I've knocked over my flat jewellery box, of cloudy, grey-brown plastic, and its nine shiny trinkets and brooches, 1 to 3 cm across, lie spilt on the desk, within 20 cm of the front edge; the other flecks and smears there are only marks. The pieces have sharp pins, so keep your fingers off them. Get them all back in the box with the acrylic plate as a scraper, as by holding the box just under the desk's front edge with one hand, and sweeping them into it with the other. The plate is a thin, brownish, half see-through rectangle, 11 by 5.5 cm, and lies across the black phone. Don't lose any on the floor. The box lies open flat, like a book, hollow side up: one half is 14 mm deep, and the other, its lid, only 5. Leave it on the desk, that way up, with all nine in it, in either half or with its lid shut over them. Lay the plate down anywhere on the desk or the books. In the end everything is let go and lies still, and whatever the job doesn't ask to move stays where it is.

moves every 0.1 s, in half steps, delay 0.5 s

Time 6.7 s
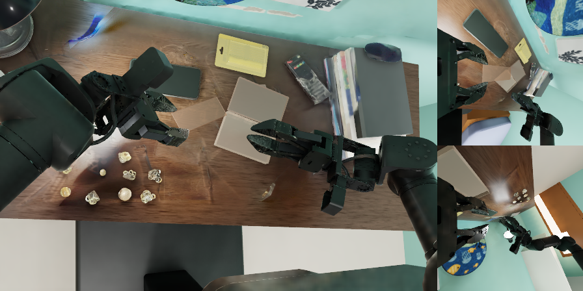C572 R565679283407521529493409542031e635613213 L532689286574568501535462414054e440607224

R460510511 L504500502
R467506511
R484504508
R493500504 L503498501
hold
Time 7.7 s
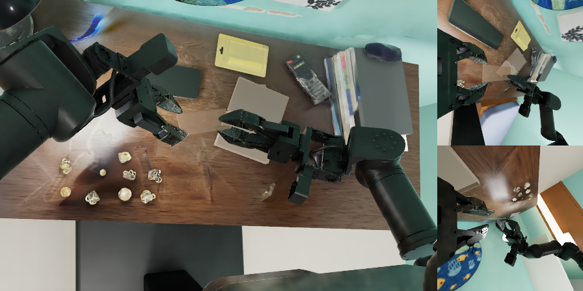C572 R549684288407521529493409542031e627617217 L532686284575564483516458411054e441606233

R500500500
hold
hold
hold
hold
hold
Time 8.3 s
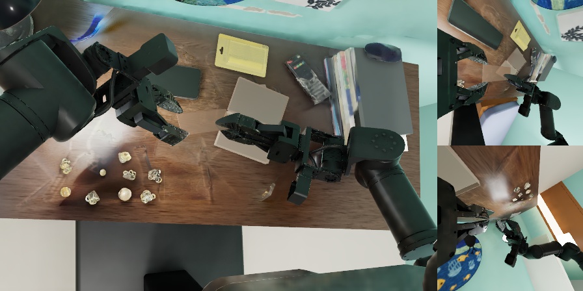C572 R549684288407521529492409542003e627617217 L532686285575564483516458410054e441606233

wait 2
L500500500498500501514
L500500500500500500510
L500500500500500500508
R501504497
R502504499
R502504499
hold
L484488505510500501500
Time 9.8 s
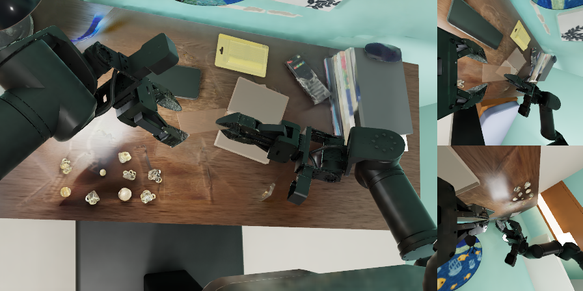C572 R549684288407521530493409542002e627617217 L532686285575564484515459410063e440605233

L505498474550504505500
L507500470549504503500
L509502464547502504500
L509504464548502506500
L513504464549504503500
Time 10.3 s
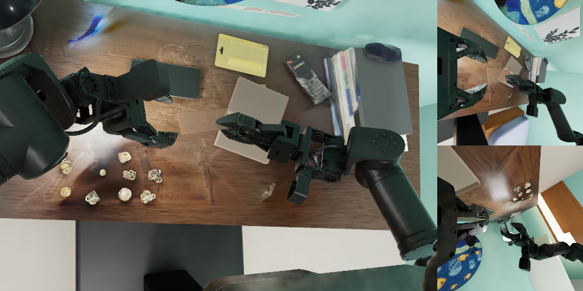C572 R549684288407521530493409542002e627617217 L526680287572569507516493402063e430598223

L511506465549504503500
L508508467548502506500e516512457
L512506469548502506500e523520458
L511506477547502504500
L510508482544502503500
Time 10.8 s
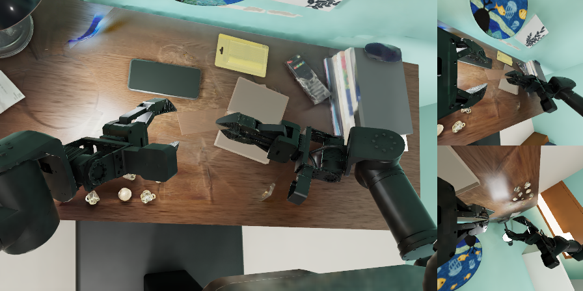C572 R549684288407521530493409542003e627617217 L528679283569561539514542410063e426593212

L518512491533500503500
L525516499522500501500
L533514520516500500500
L538518535513500502500
L536510539513500502500
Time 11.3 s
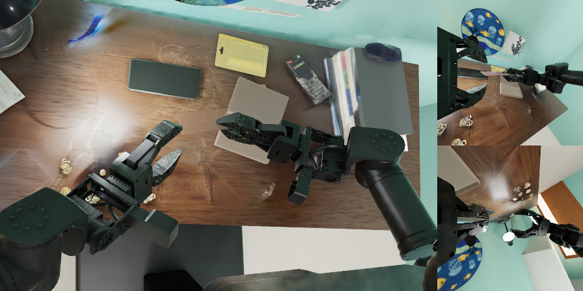C572 R549684288407521530493409542003e627617217 L530679278568539562509579440063e430597204

L530510533510500501500
L514506519
L505500509
hold
hold
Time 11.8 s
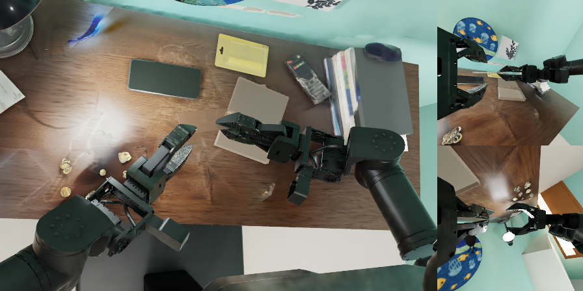C572 R549684288407521530493409542003e627617217 L538682281568528568507589455063e439605203

hold
L500502500500500500460
L502500499500500500460
L502500499500500500460
L502500499500500500461
L502500499500500500473
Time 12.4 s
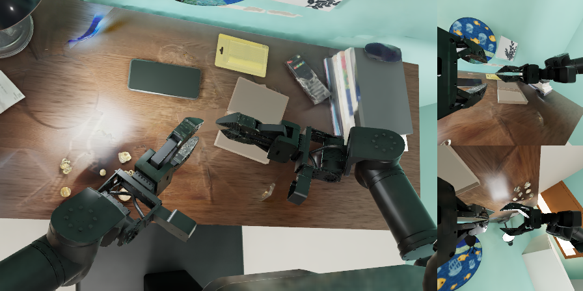C572 R549684288407521530493409542003e627617217 L540683285568526569507591458063e443608205

L500500500500500500485
hold
hold
hold
hold
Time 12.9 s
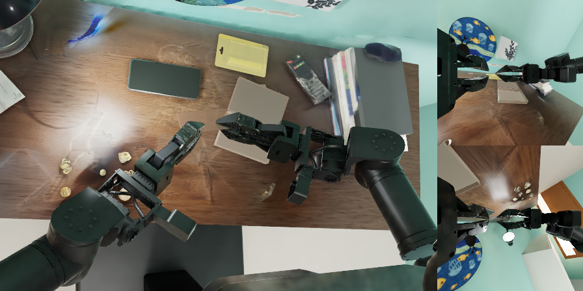C572 R549684288407521530493409542003e627617217 L540684285568526569507591458009e443608205

hold
hold
hold
R500500500500500500523
R500500500500500500523
R500500500500500500519
R500500500500500500508
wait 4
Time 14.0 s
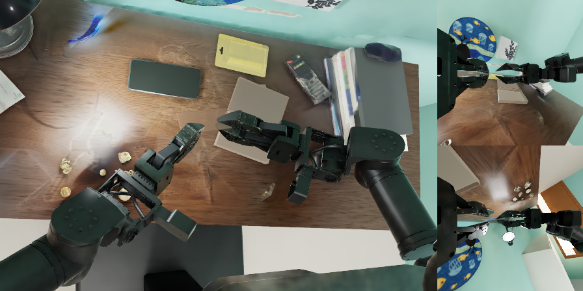C572 R549684288407521530493409542019e627617217 L540684285568526569507591458002e443608205

R519496493
R538492489
R552492482494502499500 L482500504
R555496478489506497500 L463502509
R549510477474514495500 L460506503488504500498
R541520475461520494500 L467510497475506501498
R536524471455524495500 L474508485463510501498
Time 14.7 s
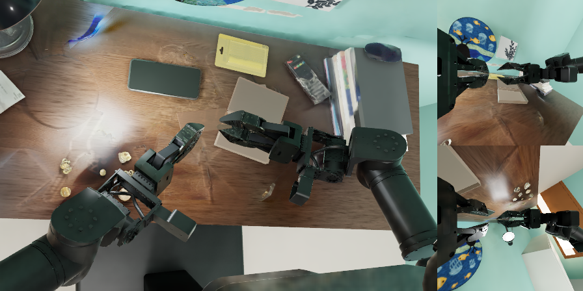C572 R551683287407521530493409542024e628616216 L540684285568526569507591458002e442608205

R537526468454526493500 L478510476455512499498
R538526467451526493500 L477512474452514499498
R535526465452524494500e500478432 L477512474451514500498
R535524465454524493500e500476439 L476512477451514500498
R534524463454522493500 L478510476451514500498
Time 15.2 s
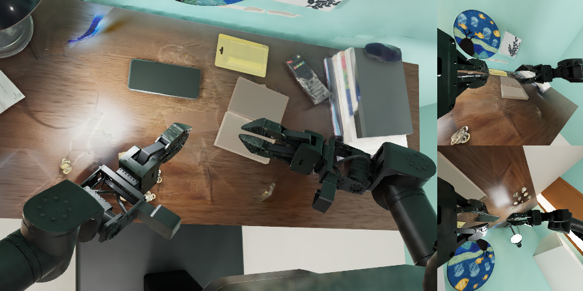C572 R563685283411532534495421561024e631614207 L534686283570536562506584445002e437604207

R533522466454524493500 L475514475451512500498
R533522470454524493500 L475514478451512500498e505506520
R529518475455524495500 L476516480453512500498e513514520
R529518478456524494500e499488479 L481512484458510500498
R519516486466520495500e509490492 L485510488469508500498
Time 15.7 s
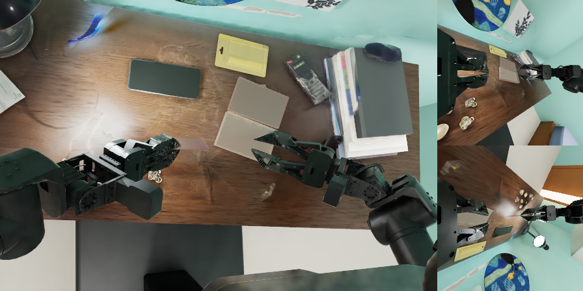C572 R574692277423554534508455589024e629610191 L529690273577557529497548412003e430597213

R514516484476512496500 L490510495479504501498
R508524490489504497500 L495506496491502501498
R506532494
R503522498
R503506501e511498507
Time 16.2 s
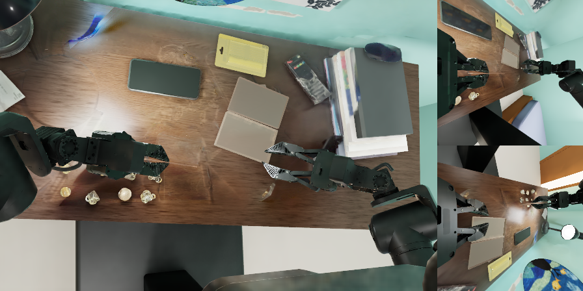C572 R583699270433571524527493596024e626607183 L524694265578562493486507401003e431599218

Re512496504
hold
hold
hold
hold
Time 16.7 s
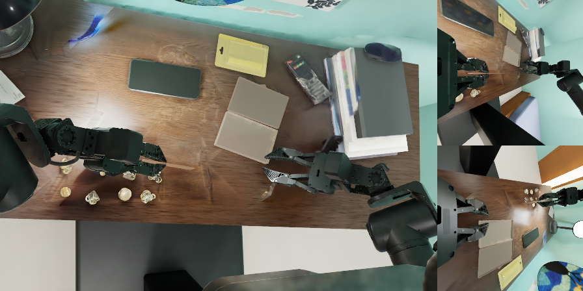C572 R585704268435573520530500595024e627607184 L523695265578562488485500401003e432600220

R496508505 L498510501500496500498
R493516507501502502500 L497520502500490500498
R493520504 L498526497497492499498
R497520502 L500526496
R498518504 L499524498
R498516504e511502514 L500522500
R498510501e512500509 L500512500
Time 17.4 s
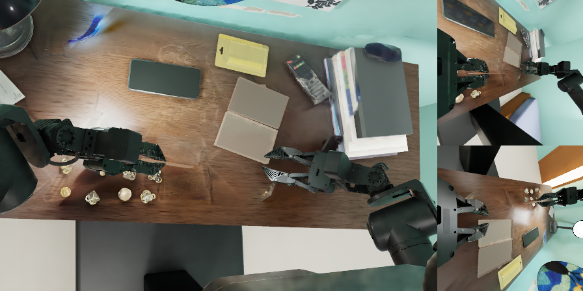C572 R584705269435573521530500595024e629607185 L522696265578562490487501401003e432600220

R502504496
hold
hold
hold
R500500500500500500476 L502502499
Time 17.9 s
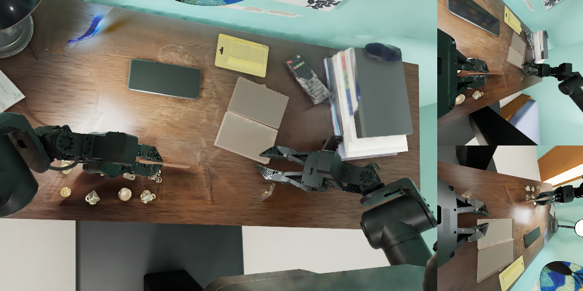C572 R583710269435573521531500595024e629609188 L522702265578561492490500401003e435603220

R500500500500500500476 L502506499
R500500500500500500484 L500508500
L500508500
L500508500
L499508498
L498512497
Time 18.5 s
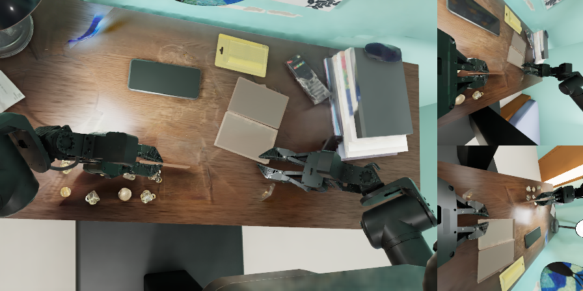C572 R584710269435573521531500595010e629609189 L522702265579561492490500401003e436604220

L496514498
L495516496
L500500500500500500498
hold
hold
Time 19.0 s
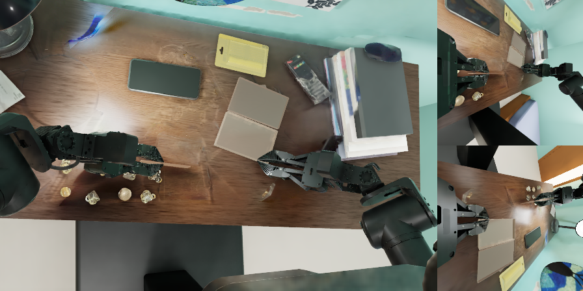C572 R584710269435573521531500595002e629609189 L523703265579561492489500401003e437605220

hold
hold
R500482500 L496500498
R501464497 L492500495500500504498
R503464486 L495500496
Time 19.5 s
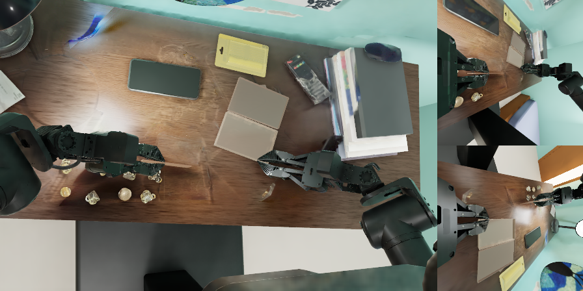C572 R584710269435573521531500595002e629608188 L523703266580560492489501401003e437605221

R505476474500498500499 L496500498
R511490442498494501499
R515498418500492500499
R523504385499492498499
R525506365497492499499
R527508357494490499499
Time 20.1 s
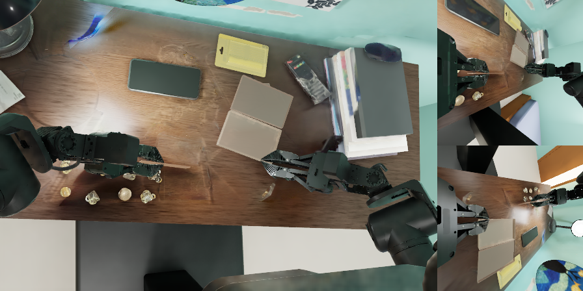C572 R584704268435573521531499595002e630606184 L523703265578561492489501401003e436604220

R527506357494490499499
R528504358497490499499
R529504356496490498499
R530504357496490498499
R527502361497490499499
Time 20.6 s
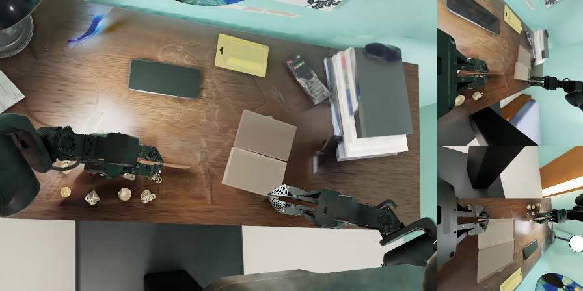C572 R588703244433572517524499597002e634596174 L523703265578561492489501401003e436604220

R529504360496490500499
R527502361496490500499
R524504375497492499499
R522506386497492499499
R515520421497494499499
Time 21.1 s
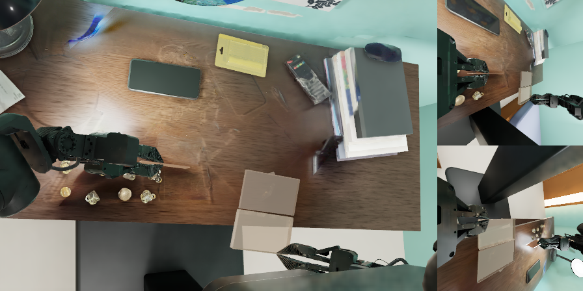C572 R593704211432573511515498599002e638584167 L523703265578561492489501401003e436604220

R509534450
R504562483
R501584494
R496590517
R490586530
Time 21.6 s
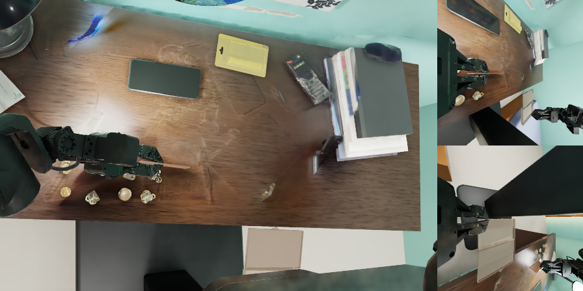C572 R599705179432573505507500600002e640582167 L523703265578561492489501401003e436604220

R480560555
R471538574
R458514573
R445500567
R419490555
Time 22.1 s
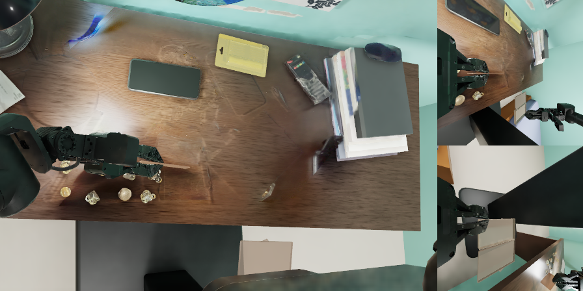C572 R601722173432573503506501600002e637597178 L523703265578561492489501401003e436604220

R398490544
R377488540
R369488543
R366488545
R366488545
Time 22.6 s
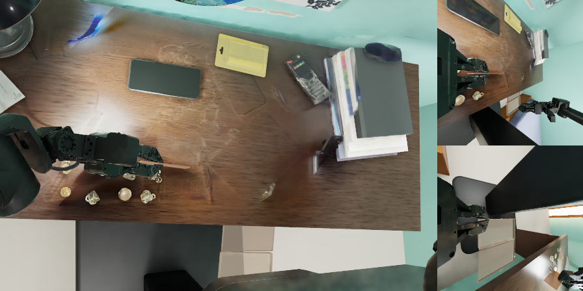C572 R591729189433574503505500600002e632603182 L523703265578561492489501401003e436604220

R367488547e456510497
R365488548e462516507
R373488542
R383488543
R416490535
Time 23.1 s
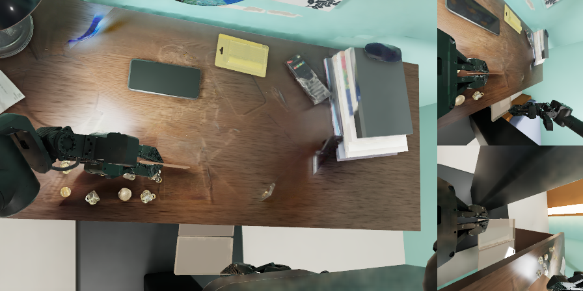C572 R562727200433574503506500600002e618602172 L523703265578561492489501401003e436604220

R441492527e500516519
R474498511e518512517
R490498504
hold
hold
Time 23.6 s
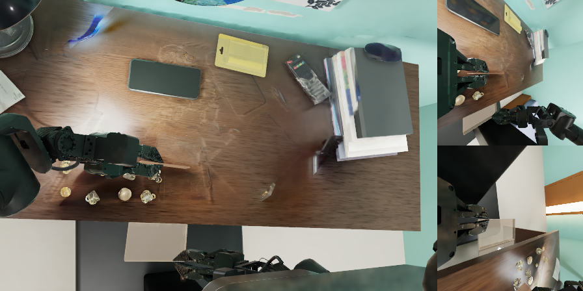C572 R533726210432574504506500600002e607605173 L523703265578561492489501401003e436604220

hold
hold
L498500478
L496500455
L496500432
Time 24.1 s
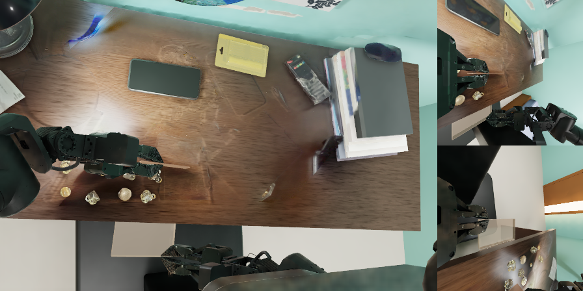C572 R528725212432573504506500600002e607607175 L523703265578561492489501401003e436604220

L499498421
L499498421
L500498427
L503498444
L503496456496498498498
L502498461
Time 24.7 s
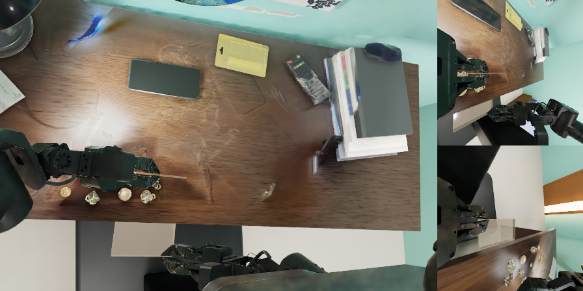C572 R528725212432573504506500600003e607607175 L521703257578562493490502401003e433601216

L503498463
L505496462499498498498
L504496460
L504498460499498498498
L504498465
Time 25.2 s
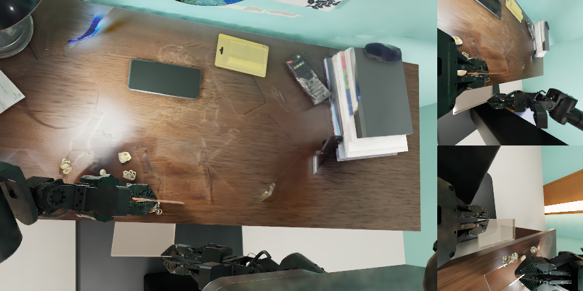C572 R528725212432573504506500600003e607607175 L519703244578562493491501400003e430598211

L503496463497498499498
L501496464e498494478
L505482492e494490487
L508468525
L502458560502494496498
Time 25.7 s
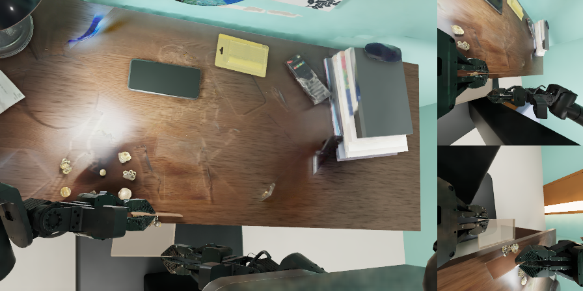C572 R528725212432573504506500600003e607607175 L519703237579562495493501400003e428595208

L493458572502492496498
L467474588503484498498
L450484606503476498498
L433492616502472499498
L430490620503472498498
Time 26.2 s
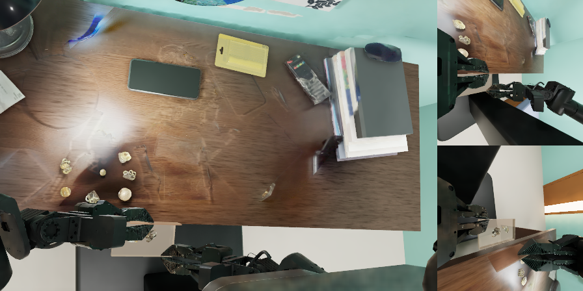C572 R528725212432573504506500600003e607607175 L518701235578562495494499400003e426592206

L442492604503476498498
L453494588502480499498
L476504557502488499498
L491516536503494498498e523530495
L505526516e529538494
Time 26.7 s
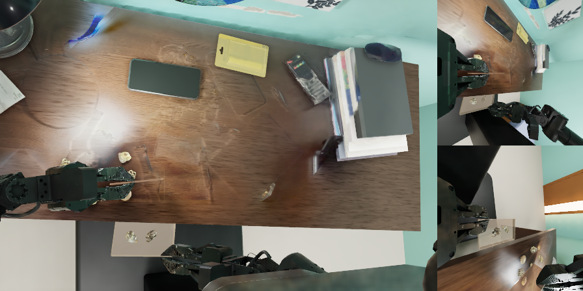C572 R528725212432573504506500600003e607607175 L505697258578562509513499401003e424590209

L507530512
L509516506
L511498507
L509496504
L509496504
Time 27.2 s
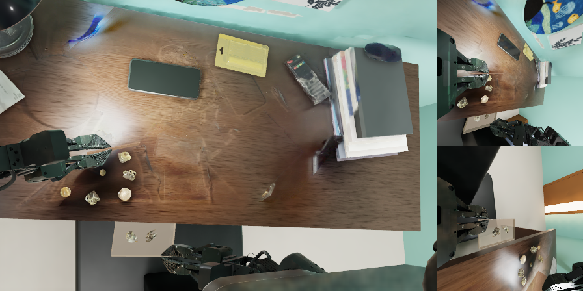C572 R528725212432573504506500600003e607607175 L495700272576563519524500403003e426593211

L508496502
L508496502
L508496502
L507496503
L504498502
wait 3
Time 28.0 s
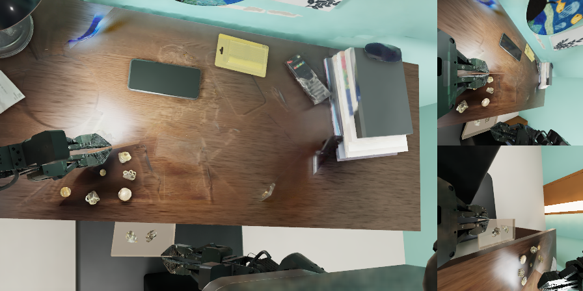C572 R528725212432573504506500600002e607607175 L495703273576562520525500403003e429597211

hold
R479500496 L506498480
R458500493 L510498459
R446496493 L515502432
R449498494e500512519 L517504421
R470498497e520514521 L521502416
R492500498 L520502417
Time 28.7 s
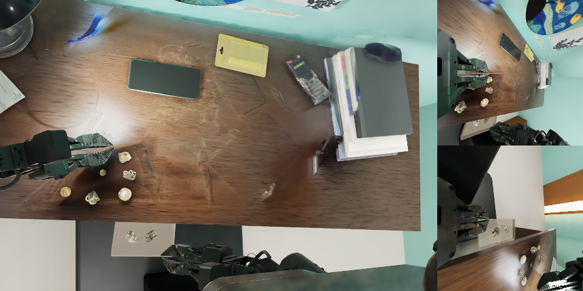C572 R527725212432573504506500600002e607607175 L496703273576561520525501403003e429597210

R504502502 L517500421
L517502424
Re527508517 L515502439497508499498
Re531510521 L511500453497514499498
L505500469500516500498
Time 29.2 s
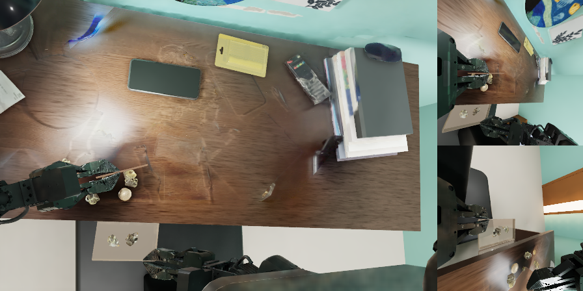C572 R517725210432573504506501600002e605609178 L500703258576561521526501403003e427593205

L506500471500518500498
L506502471501518502498
R498498497e524508520 L506500471500518500498
Re528508523 L505500469500518500498
L504502472501518502498e502504496
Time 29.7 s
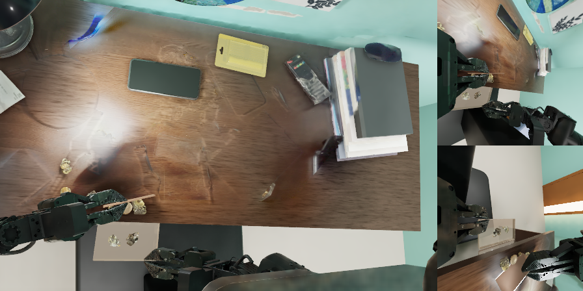C572 R518725210432573504506500600002e609610180 L504703244578561516520500402003e426591202

L506500471498518501498
L506498475500516500498
L503486501500510500498
Re520506521 L503472524
Re520508521 L492470540503494501498
